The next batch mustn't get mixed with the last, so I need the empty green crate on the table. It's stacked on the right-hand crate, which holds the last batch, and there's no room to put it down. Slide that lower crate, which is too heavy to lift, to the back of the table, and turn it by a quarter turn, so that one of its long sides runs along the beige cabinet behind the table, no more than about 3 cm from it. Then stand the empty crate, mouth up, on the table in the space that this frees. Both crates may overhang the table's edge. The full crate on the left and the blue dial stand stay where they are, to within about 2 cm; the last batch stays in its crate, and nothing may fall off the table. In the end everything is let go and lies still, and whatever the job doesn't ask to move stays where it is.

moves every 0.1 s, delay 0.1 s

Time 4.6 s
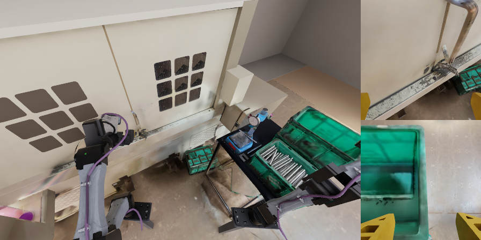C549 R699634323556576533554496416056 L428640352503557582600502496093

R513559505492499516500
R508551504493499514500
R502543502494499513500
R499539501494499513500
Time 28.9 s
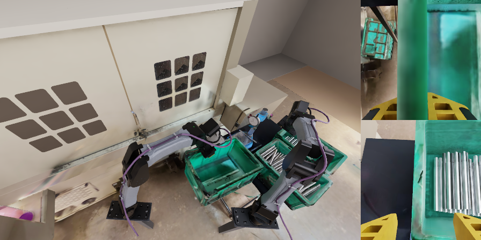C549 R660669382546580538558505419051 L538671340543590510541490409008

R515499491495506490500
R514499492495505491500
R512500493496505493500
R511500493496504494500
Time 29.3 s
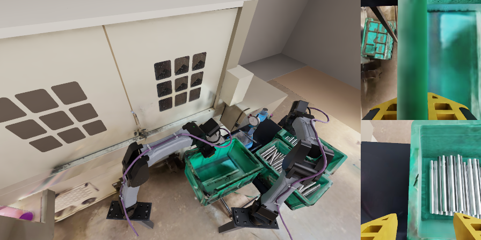C549 R661669382550579536557501418051 L538671340543590510541490409008

R510500493497504495500
R509499493497504495500
R509499493497504495500
R517517505498505493495
R526535516498505492495
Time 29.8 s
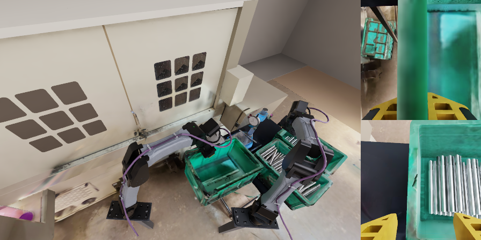C549 R662669382550579535557501418050 L539671340543590510541490409008

R531550521498506491500
R532555520498506491500
R530544513500506490500
R529534507501506490500
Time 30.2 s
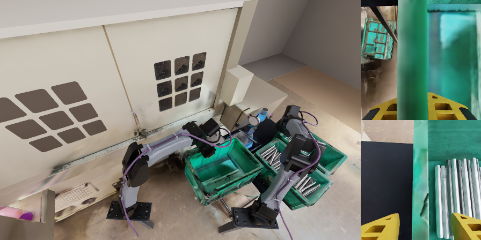C549 R667685390552578534556499417046 L539671340543590510541490409008

R524520499500506491491
R520512495499505493491
R514515489496505495494
R511516487495505497500
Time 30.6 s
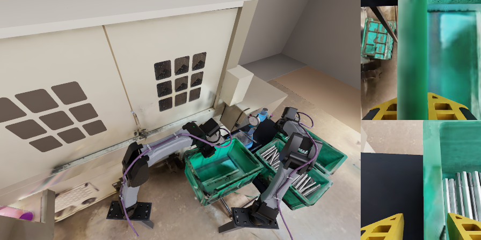C549 R670688394557573538556501417038 L539671340543590510541490409008

R510517485494505497500
R510518484494505498500
R509510483494505498491
R508503481493505498491
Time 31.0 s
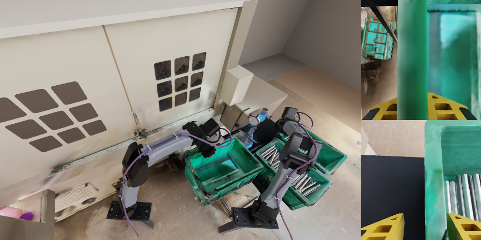C549 R671688395557572539556501417035 L539670340543590510541491409008

R508504481493505498482
R508504482493505498482
R507504483494505499485
R506504485495504499489
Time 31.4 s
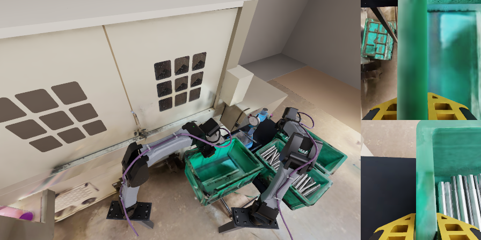C549 R672688394559572537554499416012 L538670340543589510541491409008

R505504486495504499491
R505504486495504499495
R505504486495504499495
R524492478497510495495
R543480469499516490490
R553472464500520486490
R567464457501524482490
R575458451502528480490
R584452445503531477490
R585452447503531477490
R586451448504531477490
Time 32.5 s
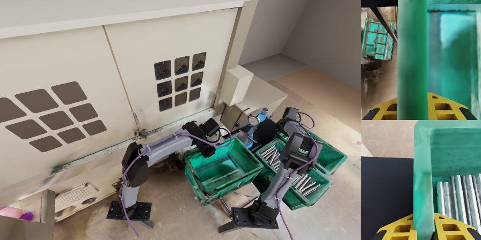C549 R672688393559572537554499416010 L538670340543589510541491409008

R588450451504532477490
R589449455505532477491
R589448460507531477490
R587447465508530478491
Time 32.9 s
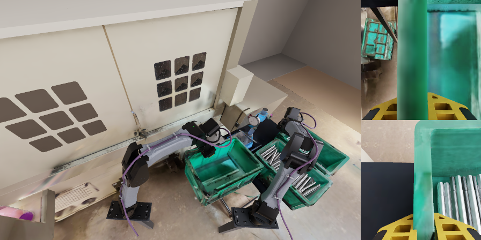C549 R677688393561571535551499414010 L538670340543589510541491409008

R584445474510527478491
R582444483512526479490
R577443495514523480490
R571443507517519481490
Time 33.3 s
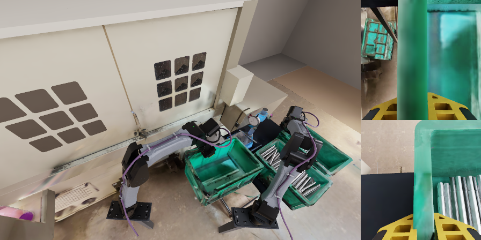C549 R682687395563571531545499411010 L538670340543589510541491409008

R562443523519515482491
R553443537522511483490
R540461522514509488490
R525480504507508493490
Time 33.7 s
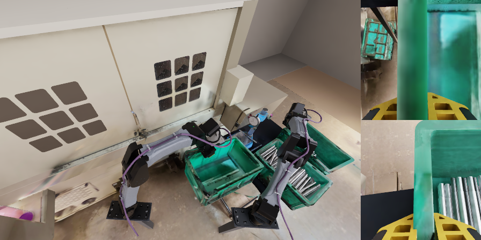C549 R689687399565571526537499407010 L538670340543589510541491409008

R500500500500500500490
R500500500
hold
R502499499
R502499499500501500526
R502499499500501500526
R502500499500501500521
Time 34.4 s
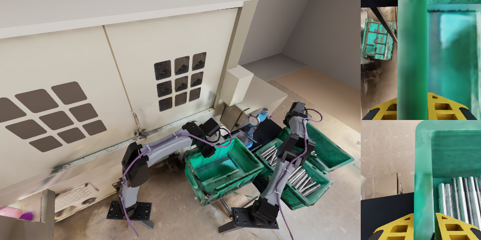C549 R690687400565571526537500407024 L538670340543589510541491409008

R502501498
R502502498
R502502497
R494485494
R486469491
R486458480497494501515
R488445470495488502515
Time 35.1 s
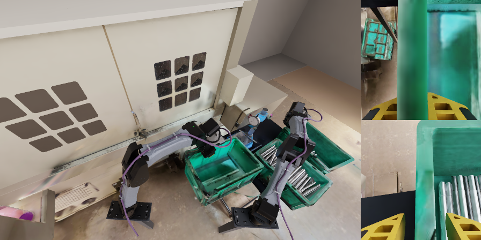C549 R689687400564573525538499407038 L538670340543589510541491409008

R499440459494480502508
R508444454493475502500
R517461447490472502500
R518477445488470502500
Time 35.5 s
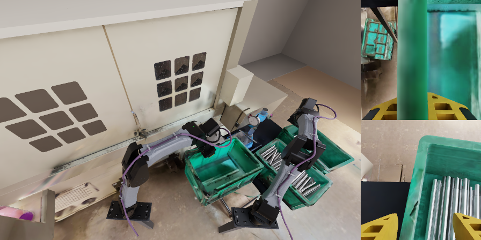C549 R689671390556575535557496418049 L538670340543589510541491409008

R510486448487467501500
R503485452489465500500
R499479454491463498500
R499475453493463496500
